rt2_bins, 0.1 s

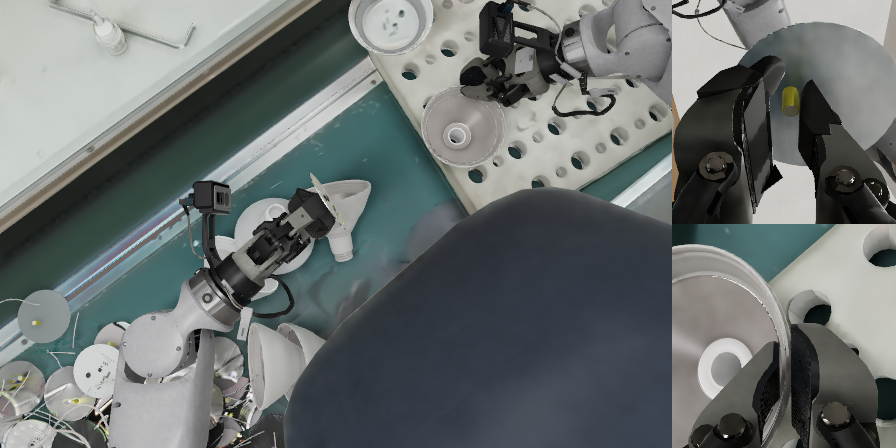R 349 -335 101, 42 70 -58, 68 -66 -31, 4. L 326 -54 235, 5 -98 20, 2 20 98, 6. Camera 190 25 1049, 13 -10 -99, -62 -78 0

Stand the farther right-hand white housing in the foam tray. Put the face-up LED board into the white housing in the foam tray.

0 128 128 128 128 128 128 196 128 128 128 128 128 128 255
